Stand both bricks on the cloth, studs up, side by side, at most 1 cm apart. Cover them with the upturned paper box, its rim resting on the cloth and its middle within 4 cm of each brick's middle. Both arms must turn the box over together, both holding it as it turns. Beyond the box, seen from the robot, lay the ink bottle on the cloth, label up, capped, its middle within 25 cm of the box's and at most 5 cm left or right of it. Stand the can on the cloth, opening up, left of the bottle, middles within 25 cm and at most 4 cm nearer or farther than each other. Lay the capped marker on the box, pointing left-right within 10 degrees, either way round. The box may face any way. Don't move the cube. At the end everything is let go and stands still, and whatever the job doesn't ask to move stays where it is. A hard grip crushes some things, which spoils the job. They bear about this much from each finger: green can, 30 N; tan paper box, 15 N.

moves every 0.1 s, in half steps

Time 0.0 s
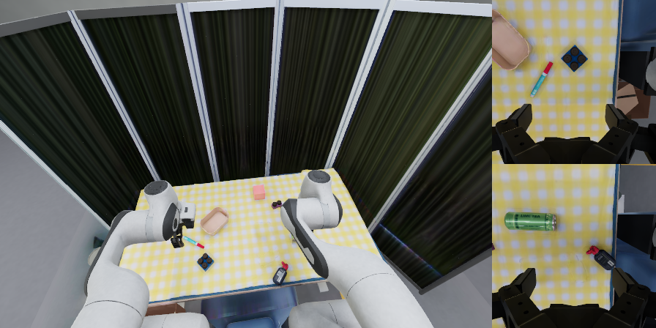C546 R556711355500600500508500400085e564626237 L429709345500600500509500400085e439627227

L501518522498492498460
L504538547495484495460
L504538545495484495460
L506554559491480493466
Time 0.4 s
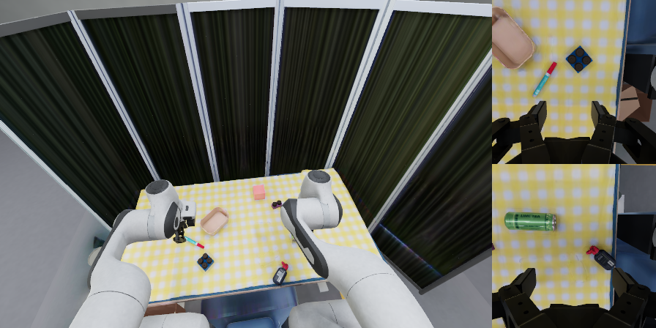C546 R556711355500600500508500400085e564626237 L429712349500600501513501401048e439625231

L509560572489476491481
L510566582487472490492
L507554568489478493500
L509556572487476492500
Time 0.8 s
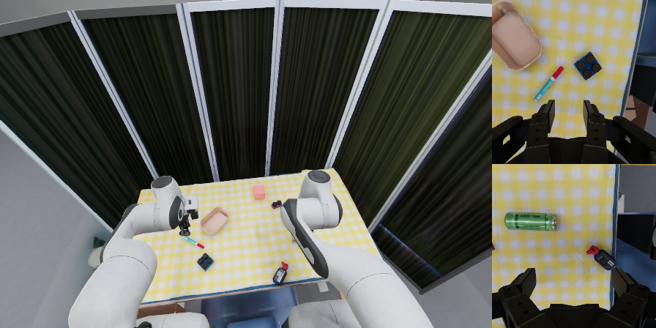C546 R556711355500600500508500400085e564626237 L429720358504600497523496403034e438621245

L510558576487474490500
L512562582487472490500
L509552568491478493500
L509556570489478494500
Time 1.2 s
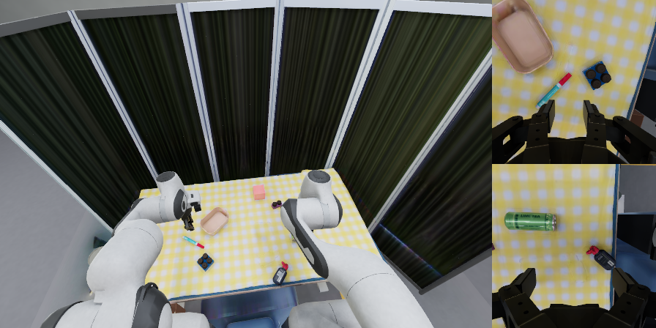C546 R556711355500600500508500400085e564626237 L430727367508599494532491406034e436619261

L511558574489474493500
L512564582487472492500
L509552568491478493500
L511558572489476494500
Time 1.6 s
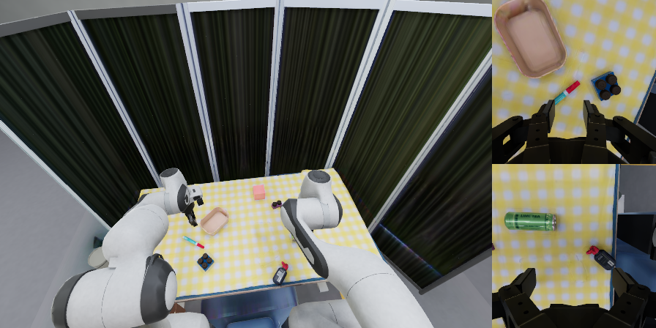C546 R556711355500600500508500400085e564626237 L431734376511599490541486410034e435620275

L510560576489474494500
L514564582487472492500
L511554570489478493500
L511560572489478494500
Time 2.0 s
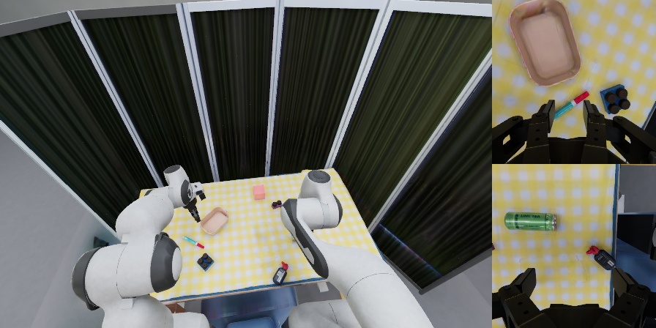C546 R556711355500600500508500400085e564626237 L431741385514598487550482415034e434623288

L513562574487474494500
L514566582487472494500
L514554566489478494500
L513556568487478492500
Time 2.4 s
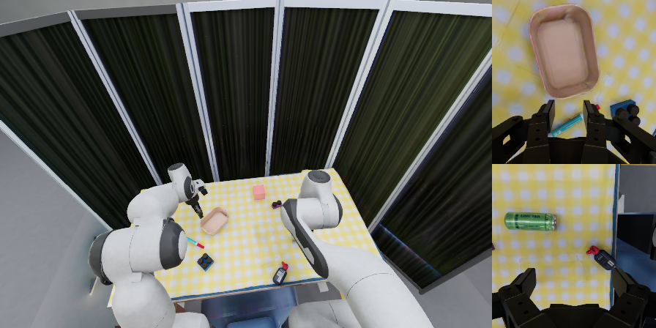C546 R556711355500600500508500400085e564626237 L432749394517597485558478422034e433628300

L516556567487476492500
L514552566487476492500
L512550562487478494500
L510538548489484494500
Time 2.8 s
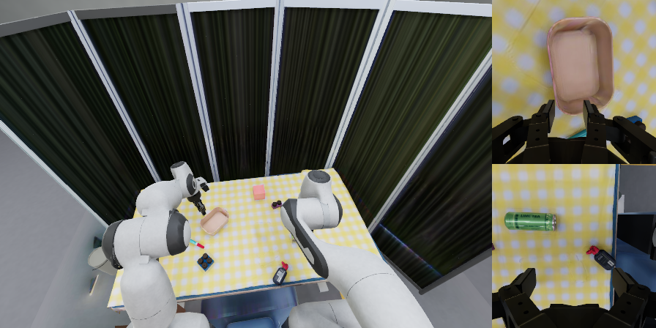C546 R556711355500600500508500400085e564626237 L433756402520596482564473428034e432634310

L511534540489486494500
L512528534491486495500
L510524532491486495500
L511522528493488495500
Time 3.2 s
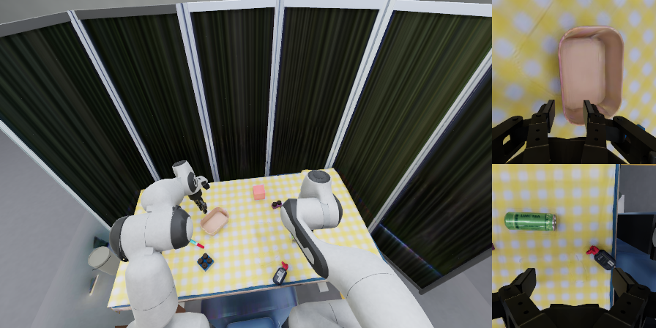C546 R556711355500600500508500400085e564626237 L433759406522596480567471432034e432638316

L509520525493488495500
L509520523493488495500
L509520521492490497500
L509520521492490497500
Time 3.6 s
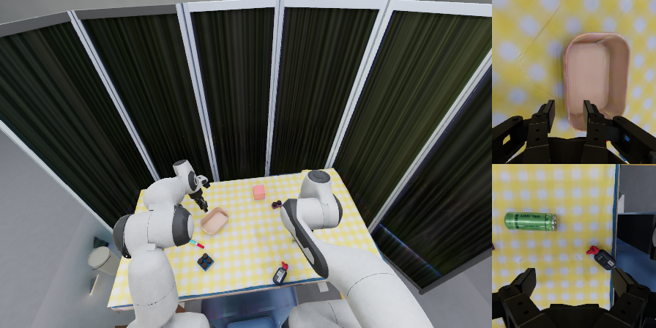C546 R556711355500600500508500400085e564626237 L433761409522595479569470434034e432641319

L510516517494490497500
L508514513495492495500
L509510507497494496500
L509508505497494496500
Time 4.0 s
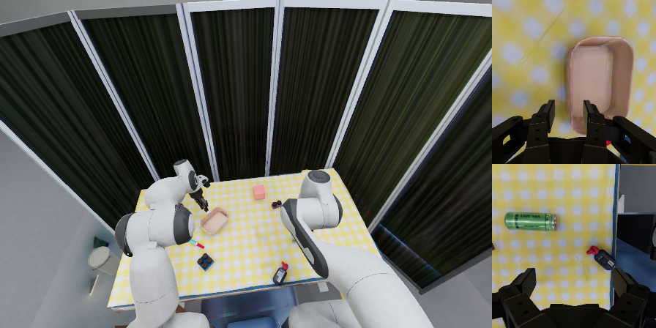C546 R556711355500600500508500400085e564626237 L433762411523595479570469436034e431643320

L510506503497494496500
L508506503496494498500
L506506503496496498500
L506506503
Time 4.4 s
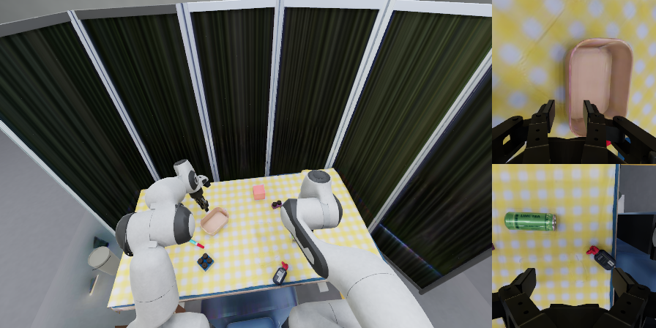C546 R556711355500600500508500400085e564626237 L434763411524595478571468437034e431643321

L504504502
hold
hold
hold
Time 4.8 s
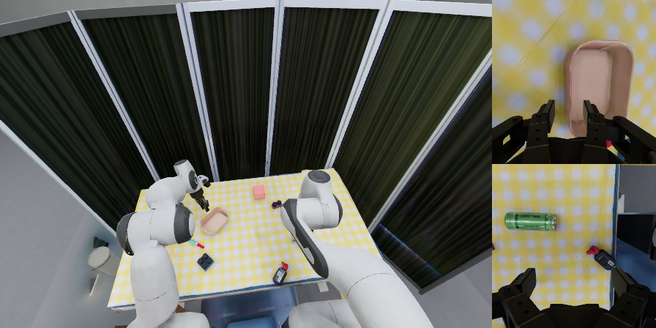C546 R556711355500600500508500400085e564626237 L434763411525594478571467438034e431644322

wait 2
L505522495
L509546489
L516572484
L519590480
L517582480
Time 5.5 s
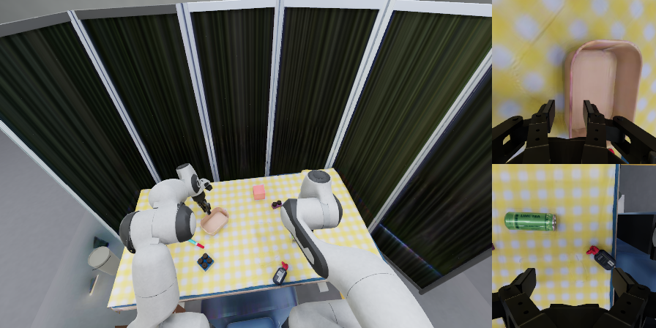C546 R556711355500600500508500400085e564626237 L436772410525594477571466439034e431647324

L512564481
L507536489
L503514494
hold
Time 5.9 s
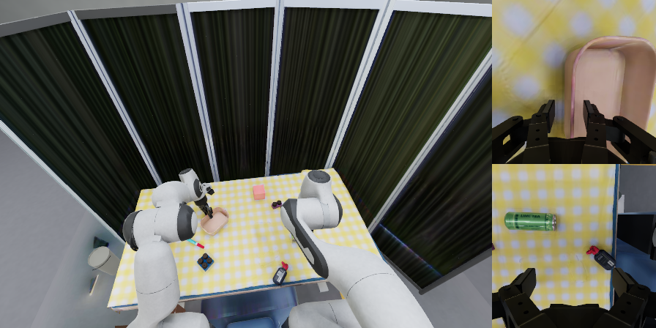C546 R556711355500600500508500400085e564626237 L438778408526594476571465439034e431649326

hold
hold
L501500494
L501498492502500500474
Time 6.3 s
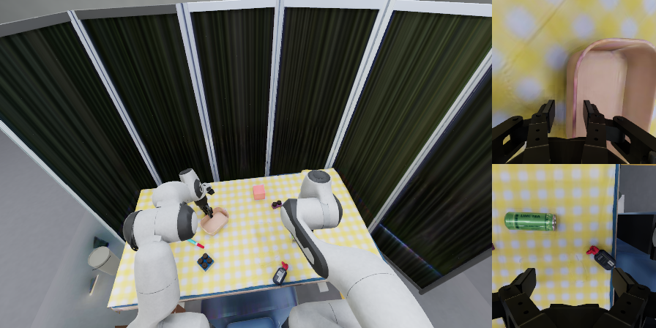C546 R556711355500600500508500400085e564626237 L438779409525594478572466439033e431649326

L499496492502500500474
L497494492502500500476
L495494495500502500491
L494496497
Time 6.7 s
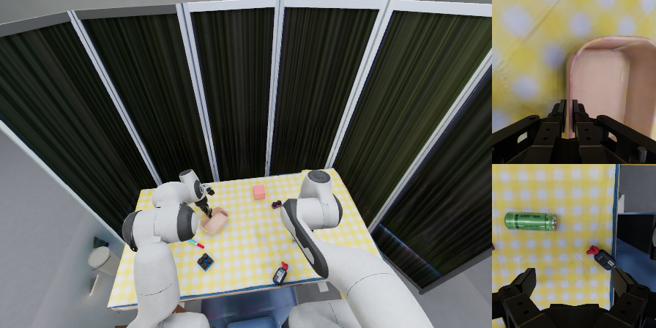C546 R556711355500600500508500400085e564626237 L438778408525594479572467439008e432648325

hold
hold
hold
hold
hold
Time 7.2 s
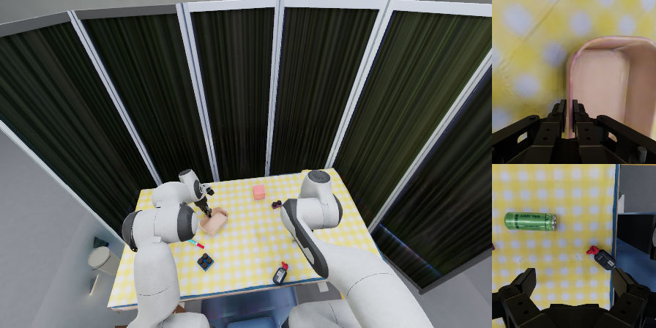C546 R556711355500600500508500400085e564626237 L438778408525594478571467438008e432648325

hold
L500482502
L499464504
L499432504
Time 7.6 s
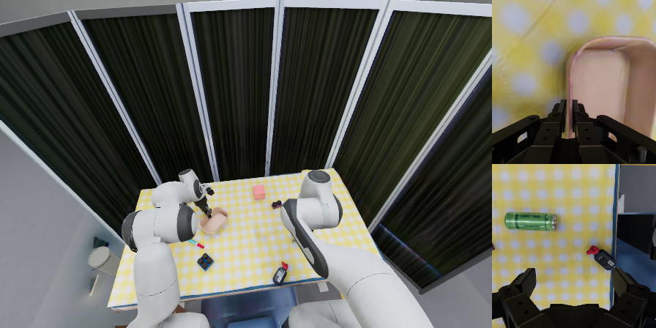C546 R556711355500600500508500400085e564626237 L438777407525594478571466438008e432647325

L499406506
L499400506
L499408504
L498440502
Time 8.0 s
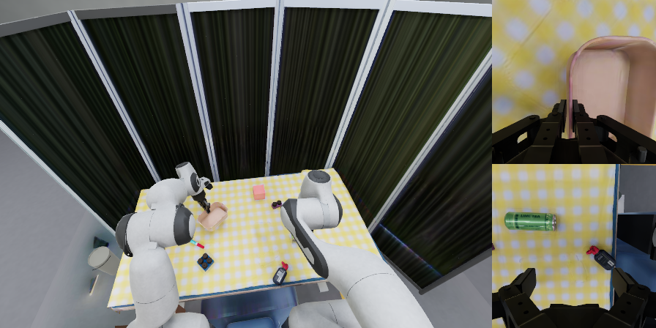C546 R556711355500600500508500400085e564626237 L438763408527594478570466437008e432642320

L498472502
L496494499499496506500
L496506499497496506500
L496506499497496506500
L496506499497496506500
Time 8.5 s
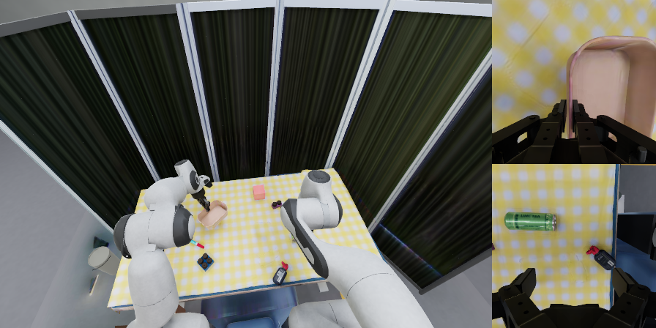C546 R556711355500600500508500400085e564626237 L438760408527594478570466437008e432640318

L496506499498496504500
L494506499
L494506499
L494504501
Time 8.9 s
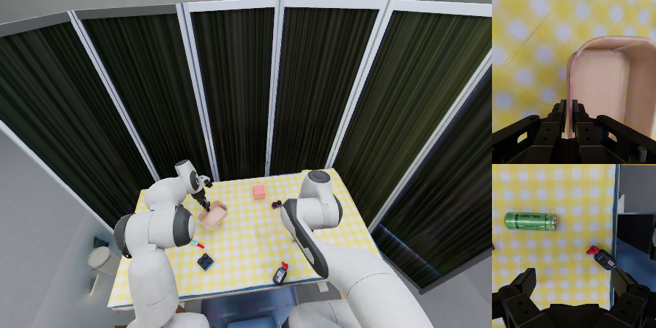C546 R556711355500600500508500400085e564626237 L438760408526594478571466439008e432640318

L496502501
hold
L499498504
L499498504
L499498504
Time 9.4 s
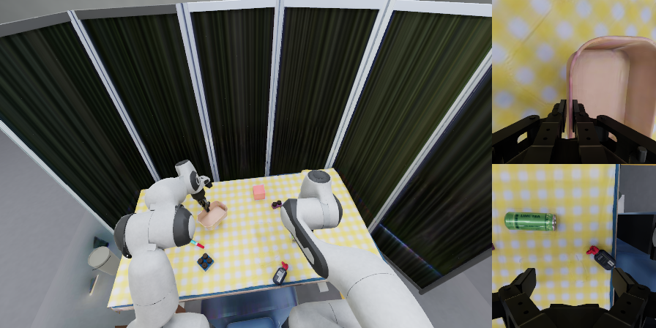C546 R556711355500600500508500400085e564626237 L438761407525594478571466439008e433641318

R497516524500498500473 L516500502502510500500
R492534547500494500473 L533502498504520502500
R489552569500492500476 L551504497504530501500
R485566581496490499490 L563504496504538501500
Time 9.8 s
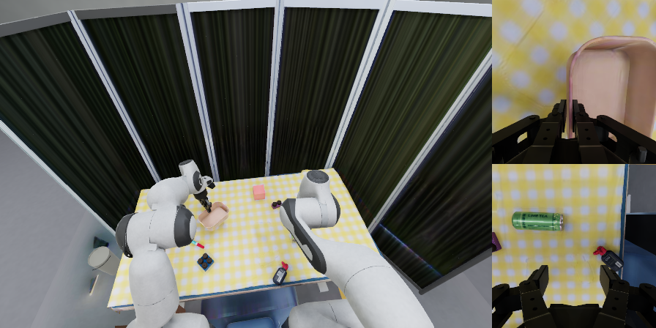C546 R555714360500600503509503400058e564624241 L441761407522595476567468433008e434641318

R485572587494488499500 L565506494504540499500
R484572593492486499500 L561506494504540499500
R486568595494486499500 L557508493502540496500
R486566595494486499500 L553510495502542496500
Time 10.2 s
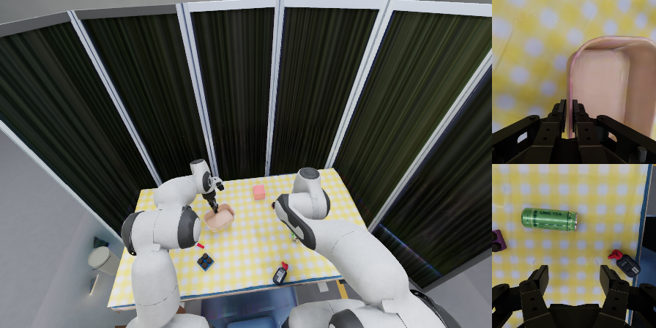C546 R553722370500600502512502401058e563620255 L450761406517595474556469423008e437641319

R486566595494486499500 L553510495501542496500
R486566595496486499500 L555510495501542496500
R484566595496486499500 L557508495499542496500
R484568593496486499500 L559512496499542496500
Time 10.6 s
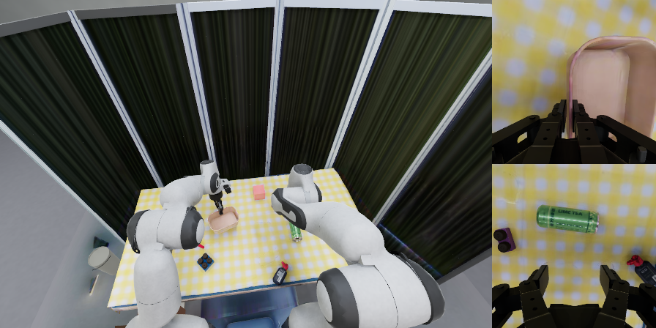C546 R551732384500600502518502402058e561619275 L458763404511595471539469413008e440642319

R484568593496486499500 L559514496497542496500
R486568593496486499500 L557518495497542496500
R486568595498486500500 L547538498497536496500
R486568595498486500500 L538556499497528496500
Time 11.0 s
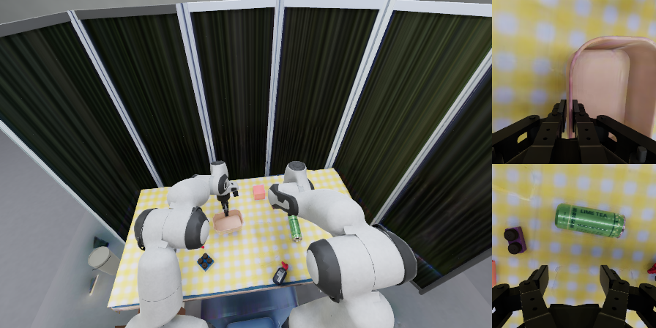C546 R549740395500600501522501403058e559621290 L466766403506595469524468408008e443644321

R484568595498486500500 L530572500497524496500
R484570595498486500500 L520568505499518496500
R484570595498486500500 L513556508499512494500
R484570595498486500500 L507542511501510494500
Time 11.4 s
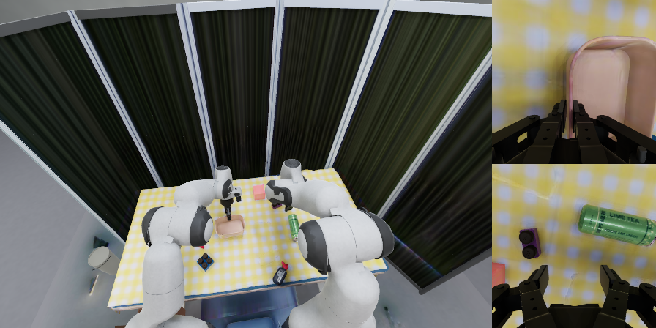C546 R547749407500600501527501404058e558626305 L469776402504594467519466408008e445648325

R482570594498486500500 L505524511501508494500
R482566590498488500500 L505510511503508494500
R483560583498488500500 L505502511502506496500
R485552571498490500500 L505498509502506496500
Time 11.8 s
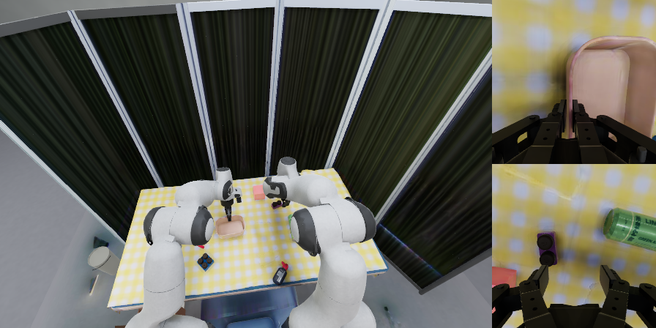C546 R546757419500600500530500405058e556633317 L469778402504594467518467408008e445650327

R489538551500490500500 L505498509501506496500
R491532541500492500500 L503500506501506496500
R491526535500492500500 L503502504501506496500
R492522531500492500500 L504502502
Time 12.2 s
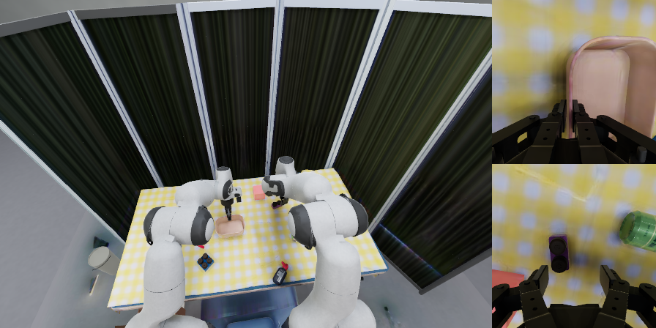C546 R545761424500600500532500405058e556637322 L469777403504594467516467407008e445650327

R492522529500492500500 L504502501
R492524527498492500500
R493524525498492500500
R493524525498492500500
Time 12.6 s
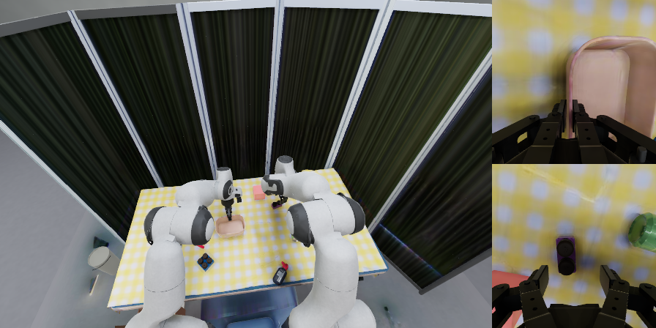C546 R544762427500600501533501406058e555639325 L469778403505594467515467407008e445650327

R493524523498492500500
R494520517498492500500
R496516514498494500500
R497512508498494500500
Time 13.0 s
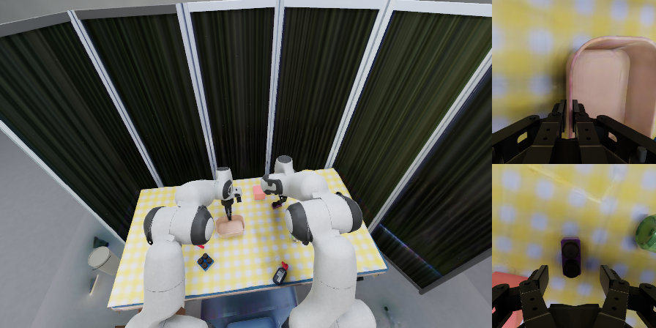C546 R544764429500600501534501406058e555641327 L469778403505594467515467407008e444650327

R497510506498494500500
R497508506498494500500
R498508504
R498508504
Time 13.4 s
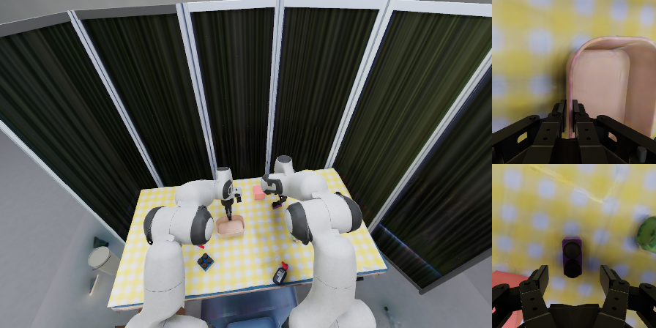C546 R543764429500600501535501406058e555641327 L469778403505594467515467407008e444650327

R500508502
R500506502
hold
hold
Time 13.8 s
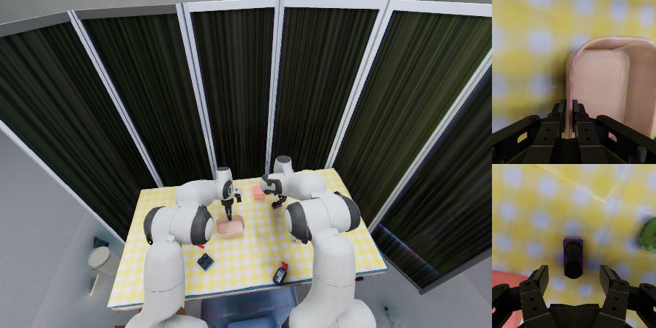C546 R543766430500600500536500407058e555642328 L469778403505594467515467407008e444650327

R502496500
R502496498
R502496498
hold
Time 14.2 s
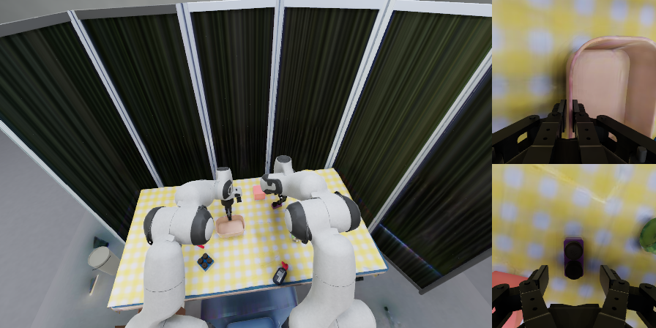C546 R543765430500600500536500407058e555642328 L469778403505594467515467407008e444650327

hold
hold
hold
L500500498500498500523
L500500498500498500523
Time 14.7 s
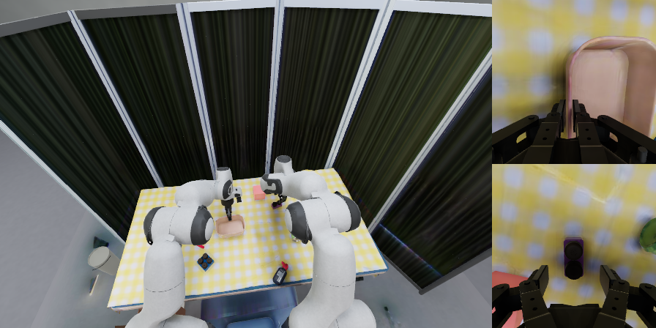C546 R543765430500600500536500407058e555642328 L469778403505594467515467407016e444650327

L500500498500498500521
L500500498500498500509
hold
hold
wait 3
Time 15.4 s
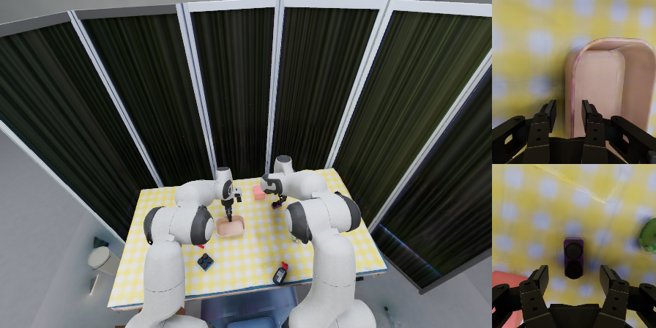C546 R543765430500600500536500407058e555642328 L470778403505594467515467407031e444650327

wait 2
R499528496 L497472508
R495556495 L494446517
R494578497 L484422502504494502500
R493596505 L474408486507486505500
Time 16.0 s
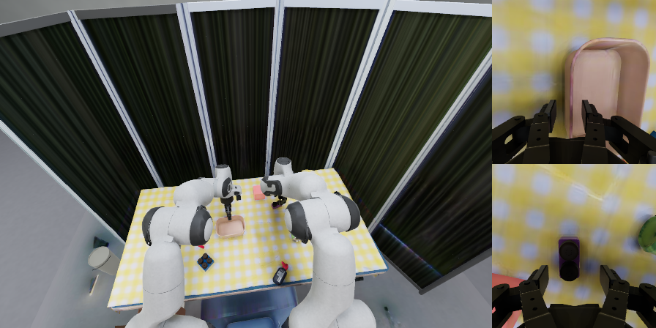C546 R543769428500600499536499407058e555643329 L469772404506595468516467407031e444648325

R494594511 L469412474507484507500
R496578514 L463438441509480509540
R496558516 L460464416509476509540
R496542518 L459486400511474511540
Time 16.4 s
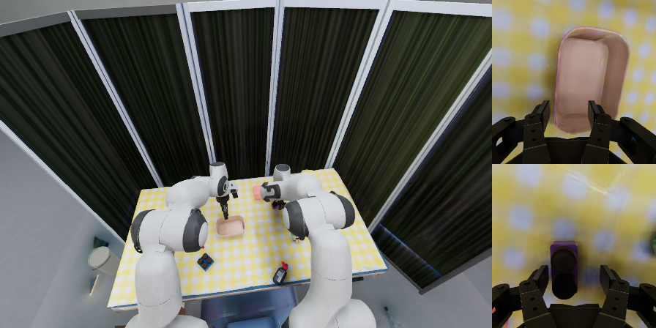C546 R543780427500600498537498407058e554647333 L464763399505596472526472408051e443639317

R495526522 L458498392513472510540
R495518522 L458498392515472510528
R495516522 L460496392515472510516
R495516522 L459492394517472508500
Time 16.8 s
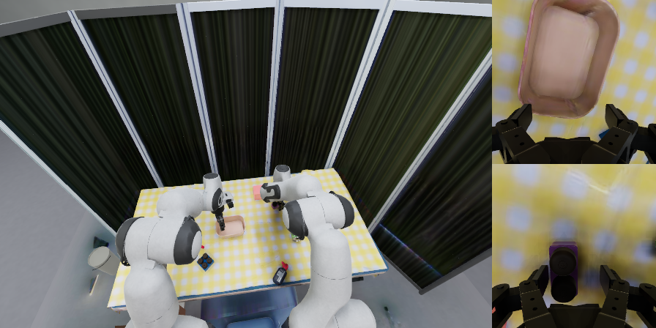C546 R543781427500600499537498407058e554648334 L457765385504597477540478411085e441631305

R495516522 L461490396517472508500
R495516522 L461490398517472508500
R496516518 L463490398517472508500
R496514514 L463490400517472506500
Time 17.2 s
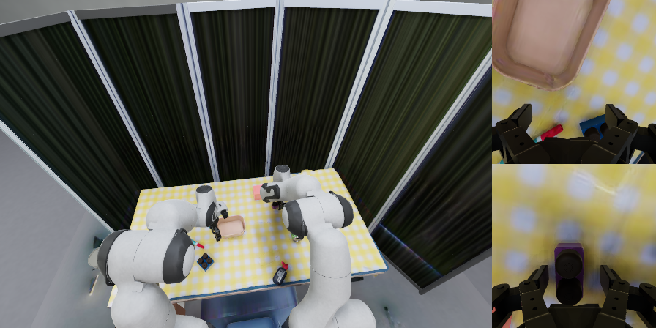C546 R543782429500600500537500407058e554649334 L451765371503599484554485417085e440625293

R499508508 L462490402517472506500
R499502504500502500460 L462490402517474506500
R500496502500502500460 L462490402517474506500
R500494498500502500462 L462490404517474506500
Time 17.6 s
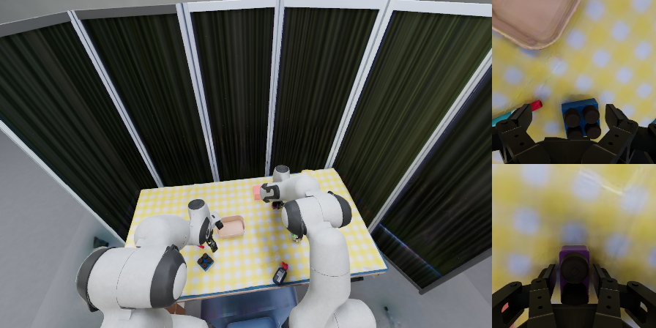C546 R543783430500600500536500407036e554651336 L446766356503600491566491425085e438621281

R501494496500500500477 L460488406517474506500
R501496494498500500488 L458488408519474507500
R501496494498500500488 L468488435515484506500
R501496494498500500488 L479486463511492506500
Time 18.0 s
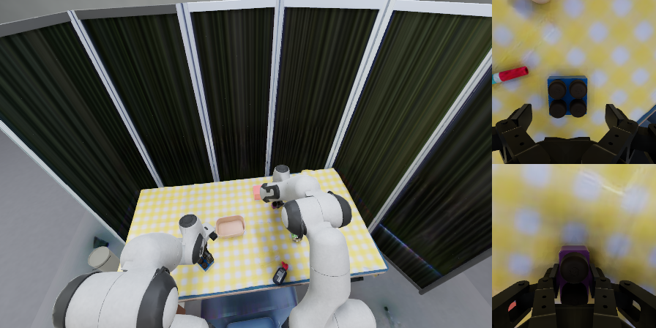C546 R543783430500600500536500407030e554651336 L441766344502600496575496434085e437619269

R501496494 L490486487507498505500
R501496494 L496488503507502505500
R501496494 L497492508505502505500
R501496496 L497494508505504505500
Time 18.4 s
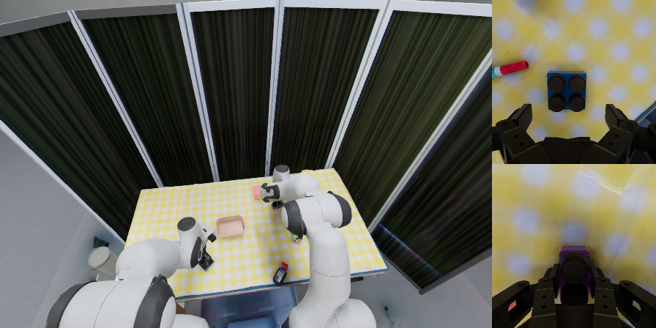C546 R543783430500600500536500407030e554651335 L441765343501600498575498434085e437619265

R500474498 L498494504
R500454498 L498496502
R500434500
R500428498
